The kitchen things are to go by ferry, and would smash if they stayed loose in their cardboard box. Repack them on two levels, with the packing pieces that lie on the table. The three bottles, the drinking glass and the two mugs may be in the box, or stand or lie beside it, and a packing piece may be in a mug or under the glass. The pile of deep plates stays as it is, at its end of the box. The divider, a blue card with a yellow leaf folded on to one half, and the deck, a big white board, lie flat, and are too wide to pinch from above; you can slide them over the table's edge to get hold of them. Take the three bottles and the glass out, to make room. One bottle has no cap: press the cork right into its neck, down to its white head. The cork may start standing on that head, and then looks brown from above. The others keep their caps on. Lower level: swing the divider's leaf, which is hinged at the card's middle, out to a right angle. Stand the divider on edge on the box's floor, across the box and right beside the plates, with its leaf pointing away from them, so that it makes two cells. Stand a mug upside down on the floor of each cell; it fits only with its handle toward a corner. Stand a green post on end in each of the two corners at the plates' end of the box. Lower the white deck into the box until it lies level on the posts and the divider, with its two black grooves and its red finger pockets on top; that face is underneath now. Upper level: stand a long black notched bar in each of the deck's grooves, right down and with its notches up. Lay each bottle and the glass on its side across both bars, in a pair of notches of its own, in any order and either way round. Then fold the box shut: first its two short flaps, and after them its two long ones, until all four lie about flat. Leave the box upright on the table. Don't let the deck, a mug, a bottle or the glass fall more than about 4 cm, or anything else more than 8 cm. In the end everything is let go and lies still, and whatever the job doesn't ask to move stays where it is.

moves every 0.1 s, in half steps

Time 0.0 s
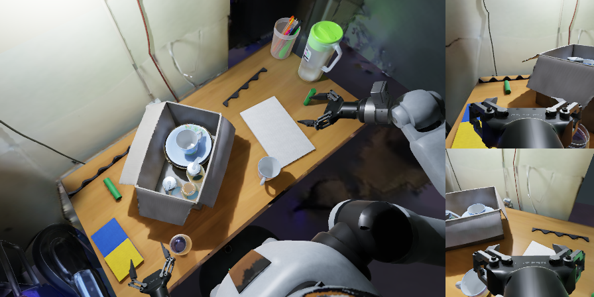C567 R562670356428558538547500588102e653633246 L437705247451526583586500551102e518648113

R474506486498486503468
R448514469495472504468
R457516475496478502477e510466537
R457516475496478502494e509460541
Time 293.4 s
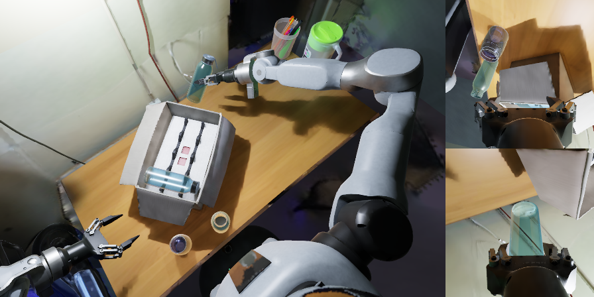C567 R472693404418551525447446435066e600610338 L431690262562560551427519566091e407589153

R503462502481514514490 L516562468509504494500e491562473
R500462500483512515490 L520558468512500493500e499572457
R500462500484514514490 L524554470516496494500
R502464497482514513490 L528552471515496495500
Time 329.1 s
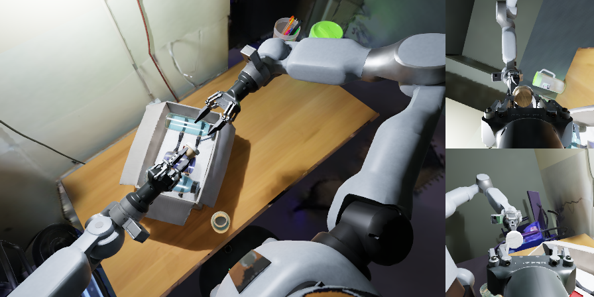C567 R482649324431523431439532572067e605596334 L477652309568492573529594482035e397604184

R502498485494494501500 L507494519509500494490
R502498489e502514504 L504496517506500494490
R504500490496498502500e504514500 L503496514506500494490
R504498490496498502500 L502496511506500494490
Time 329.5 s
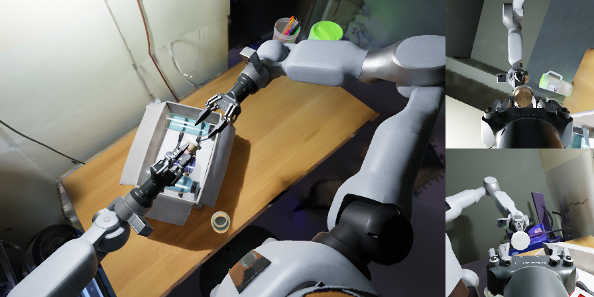C567 R482649322432520429437533570067e605598334 L478651312568487573533593487035e396607189

R504500490497496501500 L504496509505500496490
R503500492 L502496511505500496490
R500500493497498501500 L502496511505500496490
R500500493 L502498508
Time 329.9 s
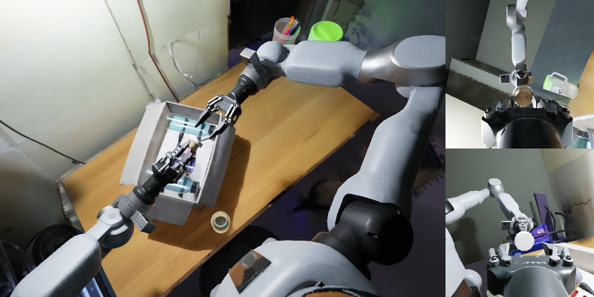C567 R483648320433519428436534568067e604598334 L479651314567482572536593490035e396609193

R500502496 L500498504
hold
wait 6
R492502490
R486504484
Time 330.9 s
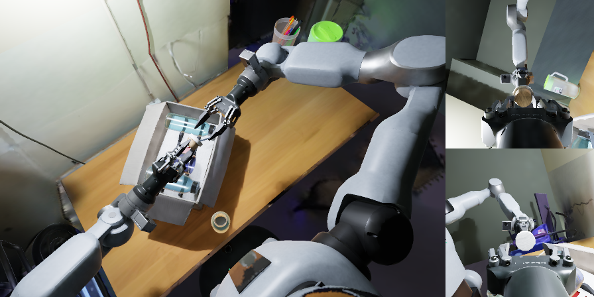C567 R482649319433518428435534568067e604598335 L479651314567482572536593490035e396610193

R486504484499498502500
R489504488
R492504490
R493502493
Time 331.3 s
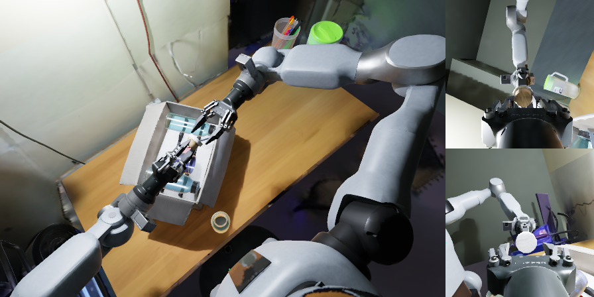C567 R480650316434518427434534567067e602598335 L479651314567482572536593490035e396610193

R493502493
R491502492
R491502492
R494502494
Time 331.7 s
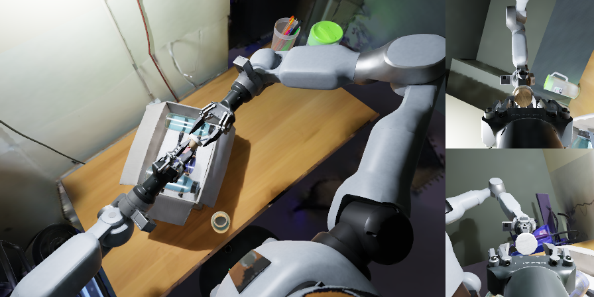C567 R478650315434518427434534567067e602598336 L479651314567482572536593490035e396610193

hold
hold
hold
hold
R499500502500500500460
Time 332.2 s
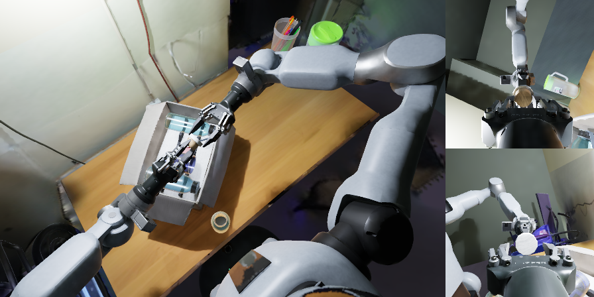C567 R478650315434518427434534567061e602598336 L479651314567482572536593490035e396610193

R500500500500500500460
R500500500500500500460
R500500500500500500460
R500500500500500500460
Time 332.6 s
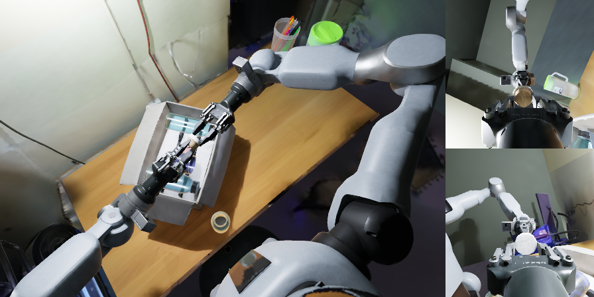C567 R478650315434518427435534568044e601598336 L479650314567482572536593490035e396610193

R502500501500500500460
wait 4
L500500500500500500524
L500500500500500500524
L500500500500500500521
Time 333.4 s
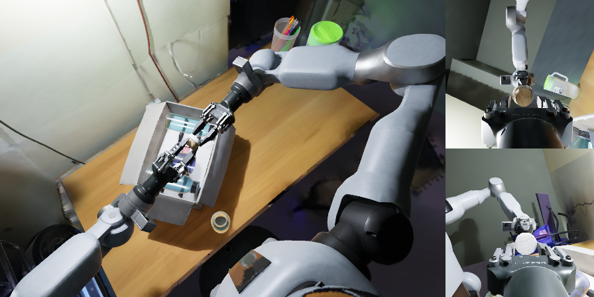C567 R478650315434518427434534567044e601598336 L479651314567482572536593490054e396609193

L500500500500500500506
hold
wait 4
L483502475496500502500
L465504451494502506500
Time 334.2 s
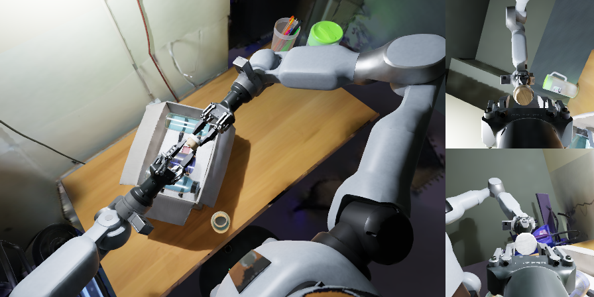C567 R478650315434518427434534567044e602598336 L476651311567483572535593489057e396608188

L462504447494502506500
R502504485512496510490 L480492449486500515500
R507508471526490519490 L493480448476502523500
R508506462529488521490 L501464446477504525500
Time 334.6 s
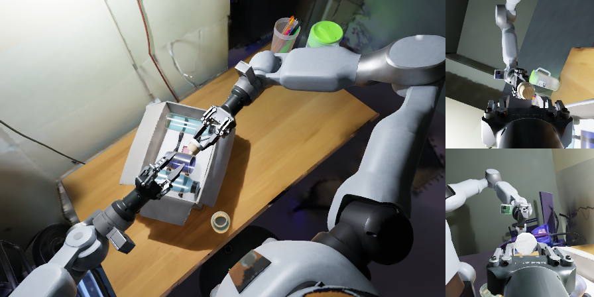C567 R479652311436521427429520568044e603598335 L471649301568502573523594476057e399602170

R505504463531490522490 L502470444476504527500
R507504464531490522490 L502470444477502525500
R507502464528488523490 L501470446477502525500
R507502464528488523490 L500472448477502525500
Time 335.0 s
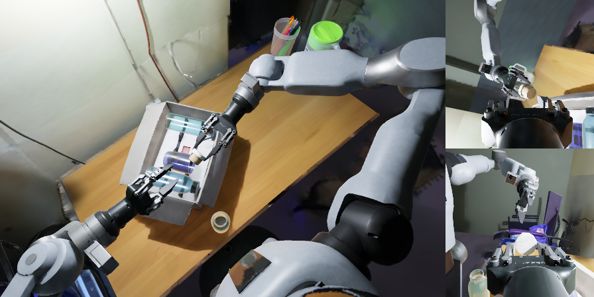C567 R481655304437528427423492563044e607598333 L470644290566529569505590457057e406597152

R507504467531488522490 L497472448477502525500
R507502467531488522490 L497472448476502527500
R504502467528490523490e525516490 L496472450476504527500
R504502467528490523490e526522488 L495470449477504528500
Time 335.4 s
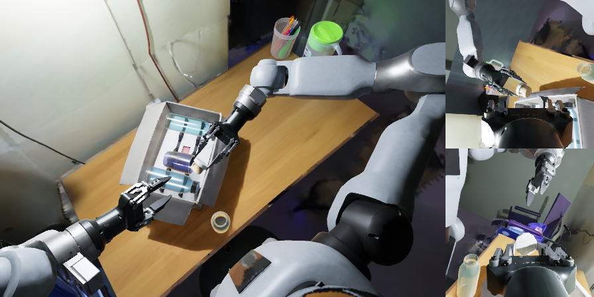C567 R482657299438535430422466552044e611600331 L469639279559554560488580441057e410595145

R507504467528488523490 L491474451477502528500e513470494
R507504467528488523490 L496482473488500516500
R507504467528488523490 L497492493
R505502465529488521490
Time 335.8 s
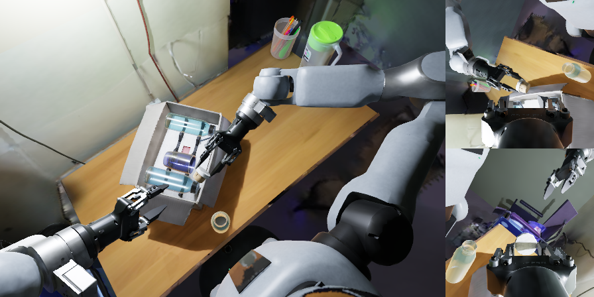C567 R484659293438540433425444536044e616603329 L468636275554563555481573435057e411591144

R504502467529490521490
R504500467530488524490e529526485
R507500467530488524490e527528484
R507504464528488523490
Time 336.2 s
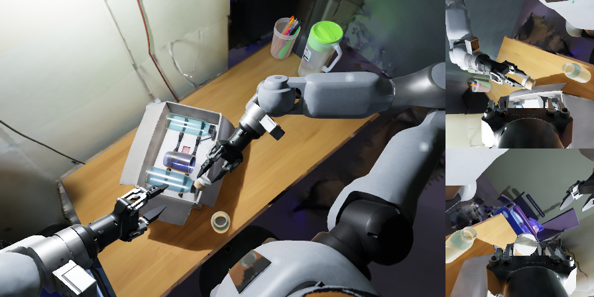C567 R485661288436545438434426514044e621607326 L468636274554564555481573435057e411592144

R508504462526488522490
R509504463526488522490
R508506465529488521490
R508506462529488521490
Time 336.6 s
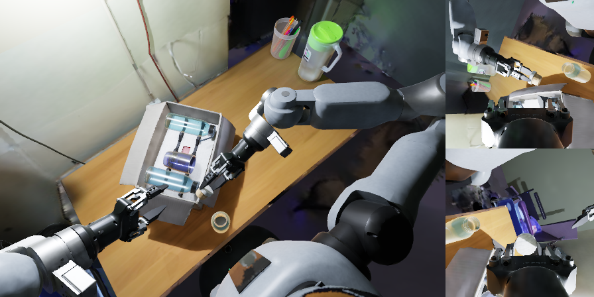C567 R486663282434548443446416491044e626610322 L468636274554564555481573435057e411592144

R508506462528490523490
R508506462526488522490
R509506460528486520490
R509508463528484520490
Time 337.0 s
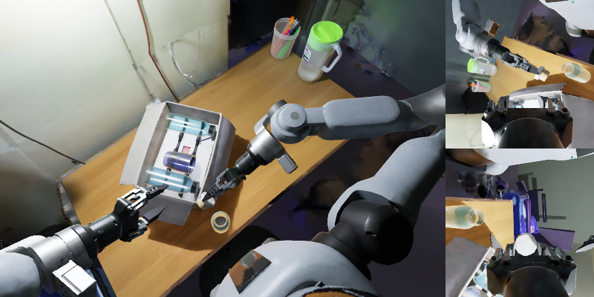C567 R487665276431550448462413467044e629613319 L468636274554564555481573435057e411592144

R508508465526482519490
R509510468524480518490
R509510468524478515490
R508512472523474512490
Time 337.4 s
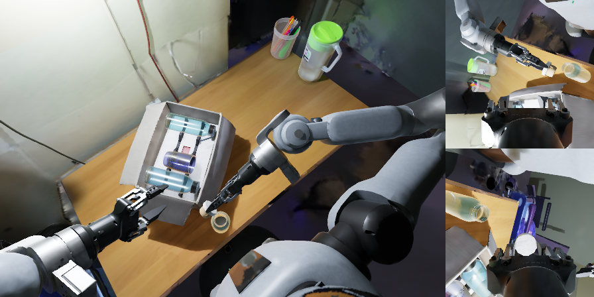C567 R489667270433552447480418446044e630613319 L468636274554564555481573435057e411592144

R507510474523470512490
R506512483522470510490
R506512487522470507490
R504510490520468506490
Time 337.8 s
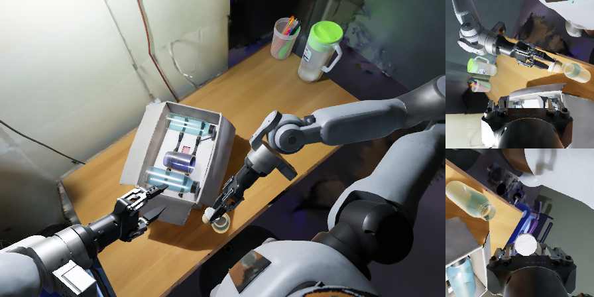C567 R491670266441557442499428431044e624610324 L468636274554564555481573435057e411592144

R505510492520468506490
R503512495520468506490
R503510492518468505490
R503510495519468503490e444450528
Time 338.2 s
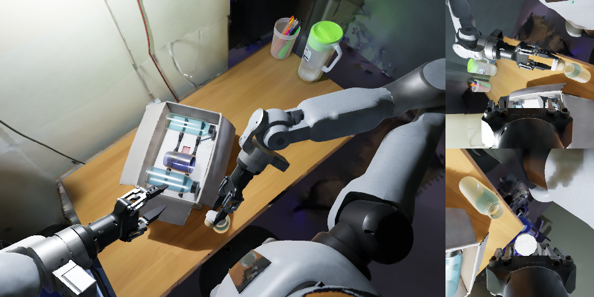C567 R492672265454563438520439423044e615606330 L468636274554564555481573435057e411592144

R503508495519466503490e442440524
R501508498521466504490
R501510498521468504490
R503508495521468504490
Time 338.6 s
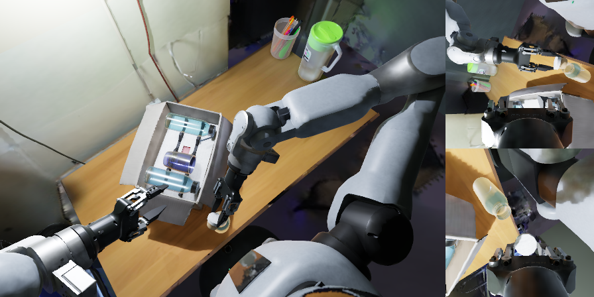C567 R494675264467572439540452422044e603596334 L468636274554564555481573435057e411592144

R503506495520466506490e440430504
R502506497520466506490e436416497
R504512500524468503490
R502510497521468504490
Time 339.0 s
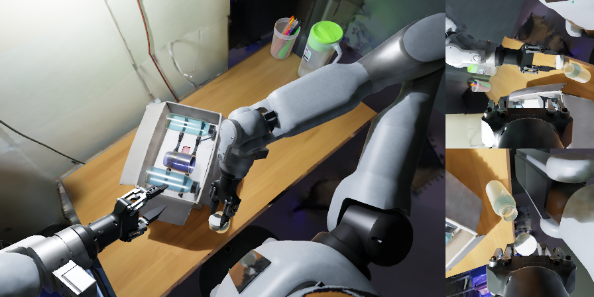C567 R495677263479580444560465428044e591583334 L468636274554564555481573435057e411592144

R502506494520466506490e439432485
R500506496520466506490e435420475
R506510499522466502490
R506510499521468504490
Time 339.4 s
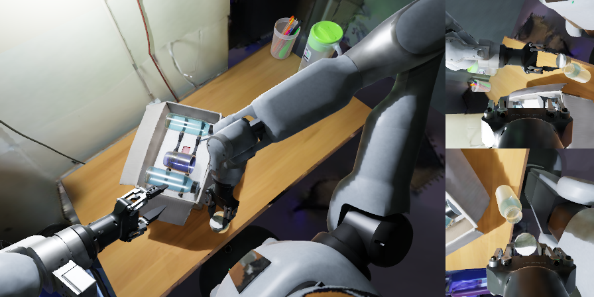C567 R496679263489587452578477441044e579571331 L468636274554564555481573435057e411592144

R503508495520466506490e447442468
R504508493521466504490e444436462
R507510497524466503490
R506508494521466504490
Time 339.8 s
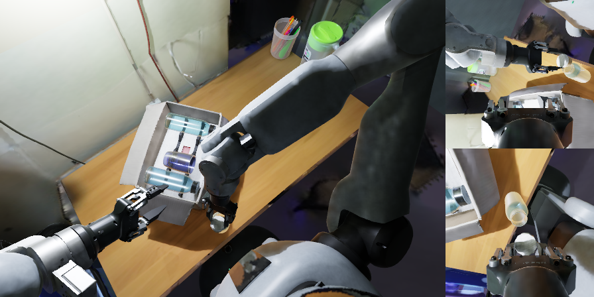C567 R496681262496593464590489459044e569562325 L468636274554564555481573435057e411592144

R505508492521466504490
R505510492521466504490e454458461
R508510491519464503490e456460458
R508510495521466504490
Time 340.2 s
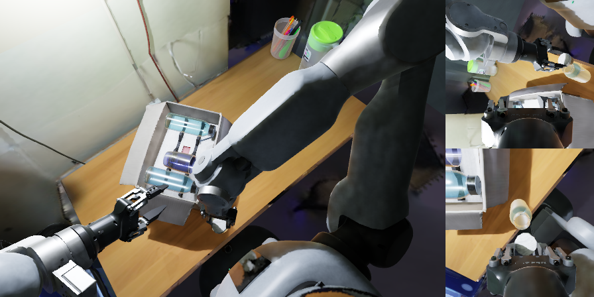C567 R497683262500598478598496481044e560555318 L468636274554564555481573435057e411592144

R507510493521466504490
R505510492518468505490
R505510492517472504490
R506506494513478501490
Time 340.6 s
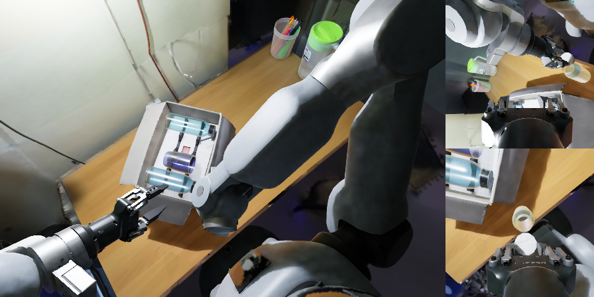C567 R498685261500600491600500501044e553551312 L468636274554564555481573435057e411592144

R506506494513478501490e475498491
R505508496512476503490e474502493
R509510489511476502490
R507506493507486500490
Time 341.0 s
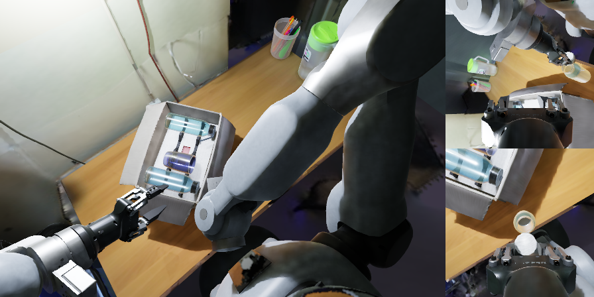C567 R499686260499600499599501516044e548550310 L468636274554564555481573435057e411592144

R502502497
hold
hold
hold
R497504512493500488490
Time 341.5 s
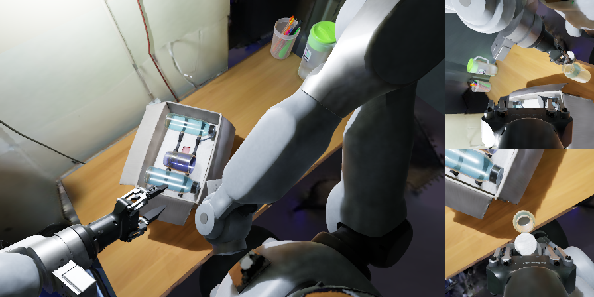C567 R499686260501600499598500518044e547550309 L468636274554564555481573435057e411592144

R495510523485500479490
R491508518490504486490
R493508515491504487490e490540541
R499508513487500482490e488550549
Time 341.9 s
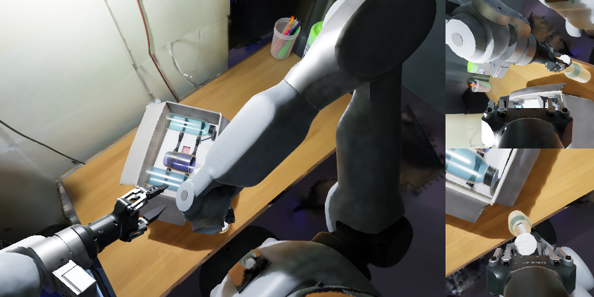C567 R499688264513599492598489518044e545555314 L468636274554564555481573435057e411592144

R492508509485502486490
R492506509493502493490
R497506508494502494490
R500506507494500491490e495536530
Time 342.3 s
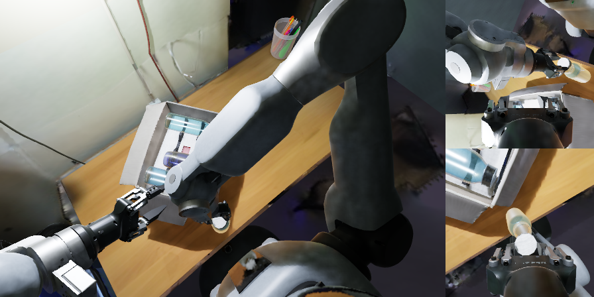C567 R498689266519597487597483519044e543560319 L468636274554564555481573435057e411592144

R499506509492500490490e493542533
R495504504491502492490
R496504507494500491490
R497504508494500491490
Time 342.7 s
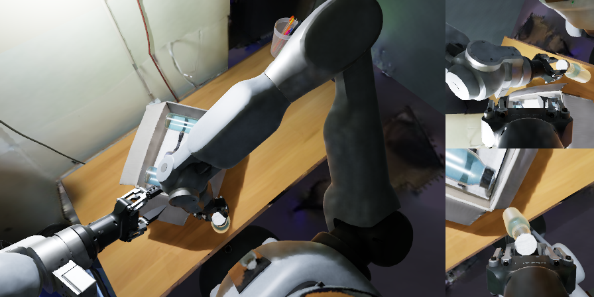C567 R497689268525595482596478520044e541566323 L468636274554564555481573435057e411592144

R498504503496500495490e495526518
Re501522517
R500502496
hold
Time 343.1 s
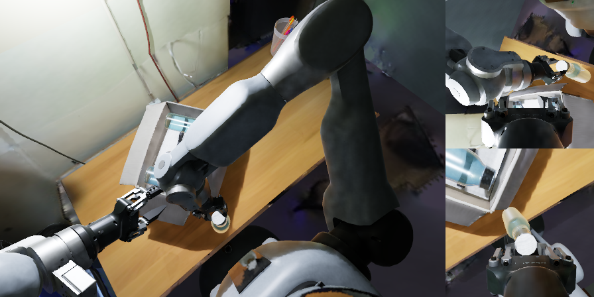C567 R497690268527595481595477520044e541569325 L468636274554564555481573435057e411592144

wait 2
R503506499
R503510499
R501512498
R503512499e498522515
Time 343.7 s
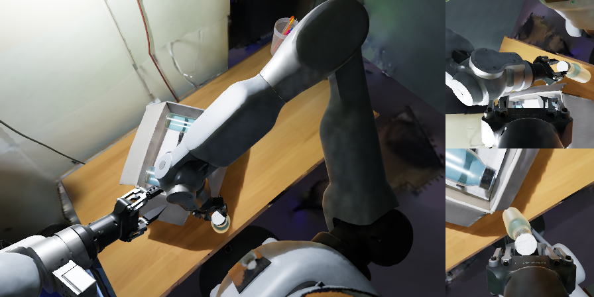C567 R497692268526595481595477520044e540570326 L468636274554564555481573435057e411592144

R497508505e498524515
R490502505
R487500506
R496502500507500512490
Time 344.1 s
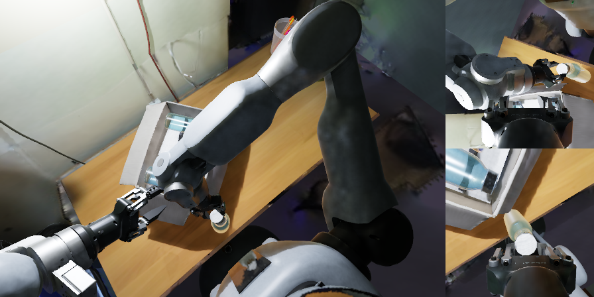C567 R495693270525595482596479519044e541572327 L468636274554564555481573435057e411592144

R505504496515500521490
R514500493519498526490
R514500493519498526490e530484498
R514502493514498519490e519492500
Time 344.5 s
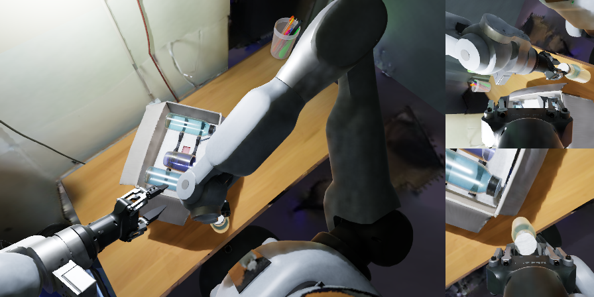C567 R496693269507600494598494516044e546568326 L468636274554564555481573435057e411592144

R512504493509498513490
R507504497509498513490
R507504497509498513490
R507508497504498505490
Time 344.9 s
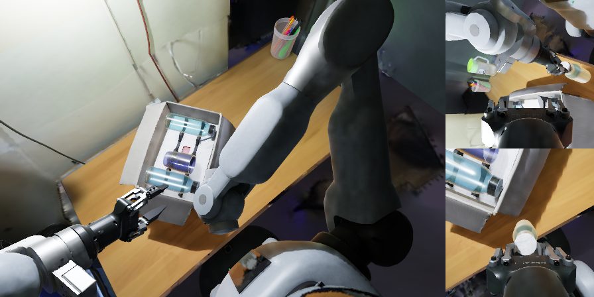C567 R497694269499600500599501517044e546567326 L468636274554564555481573435057e411592144

R504508498e490486486
R501510498e488484485
R501510503
R502510501
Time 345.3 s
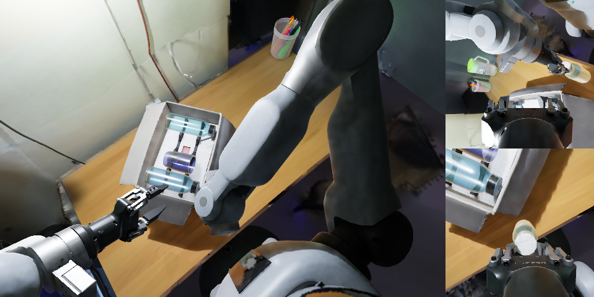C567 R497696268499600500599501517044e545566324 L468636274554564555481573435057e411592144

R503508499
R501510498
R501510498e489494491
R503510499e490492489
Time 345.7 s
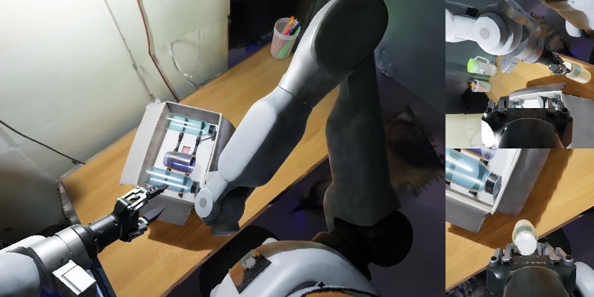C567 R497698268499600500599501517044e544566324 L468636274554564555481573435057e411592144

R502508501
R503508499
R503510499
R500500500
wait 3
R500502500500500500514
R500502500500500500514
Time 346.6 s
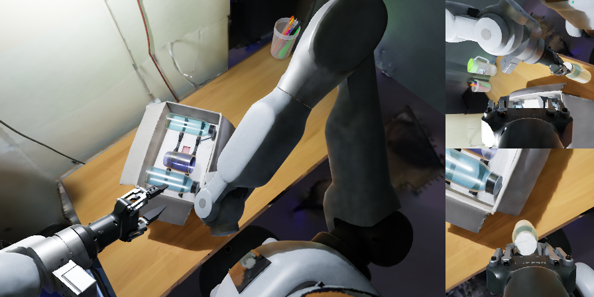C567 R497698268499600500599501517048e543565323 L468636274554564555481573435057e411592144

R502502501500500500511
hold
hold
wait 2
R501478498
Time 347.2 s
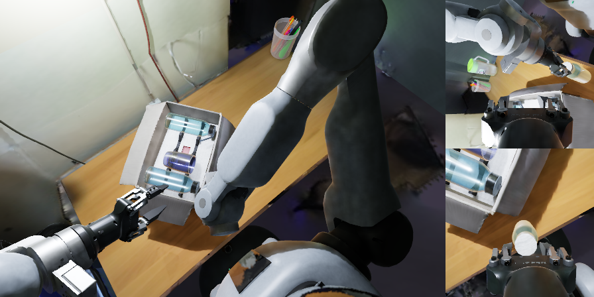C567 R497698268499600500599501517055e543565323 L468636274554564555481573435057e411592144

R501456498
R496466500
R494488501
hold
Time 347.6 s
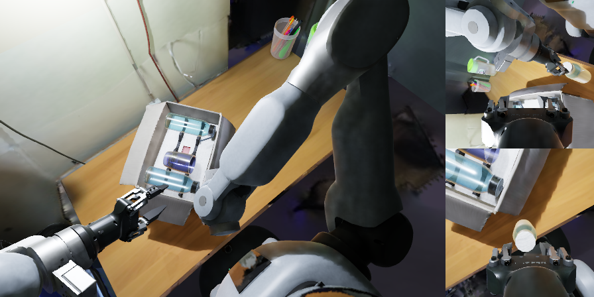C567 R497693268499600500599501517055e547563322 L468636274554564555481573435057e411592144

hold
R502498501500500500460
R504500500500500500460
R503504499500500500471
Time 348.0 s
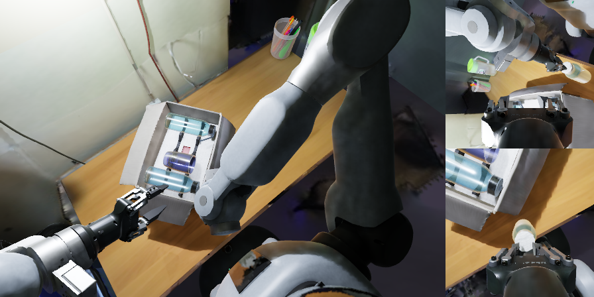C567 R497693268499600500598501517021e547563322 L468636274554564555481573435057e411592144

R502508501500500500489
R500510500
R503512499
R503512499e488496492
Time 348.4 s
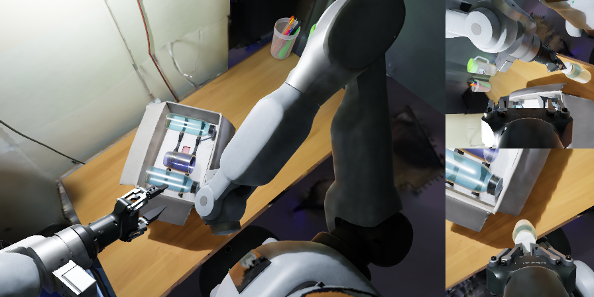C567 R497695268498600500599502517015e546563323 L468636274554564555481573435057e411592144

R503512499e488496492
R502510501
R502512501
R500500500
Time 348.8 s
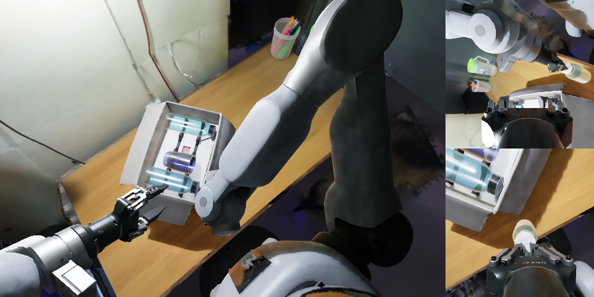C567 R496696268498600500598502517015e545563322 L468636274554564555481573435057e411592144

R500500500
R500500500
hold
R500464500
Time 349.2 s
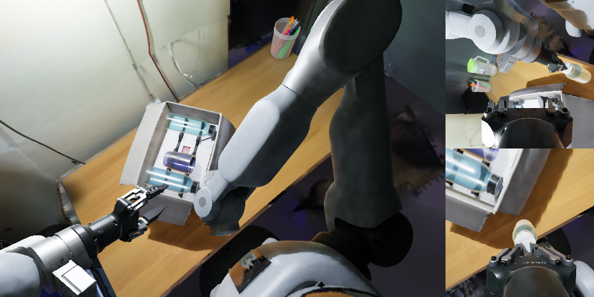C567 R497695268499600500599501517015e546562321 L468636274554564555481573435057e411592144

R501430498
R492448502
R492482502
hold
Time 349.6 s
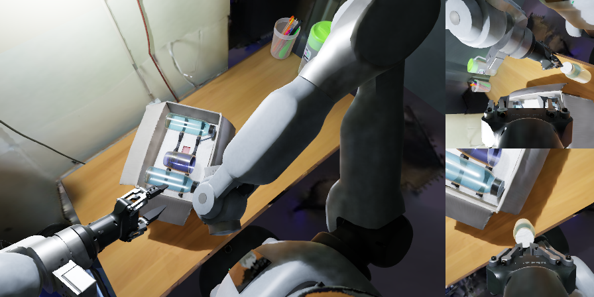C567 R497687268499600500599501517015e551558320 L468636274554564555481573435057e411592144

hold
R501500506488512500540
R504502509477524495540
R507506512472528492540
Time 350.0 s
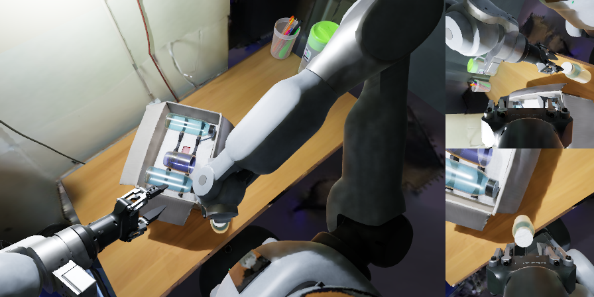C567 R497687269500599490600500507050e557562324 L468636274554564555481573435057e411592144

R507506512472528492540
R507506512472530492536
R507506512472530492523
R507506512472528492509
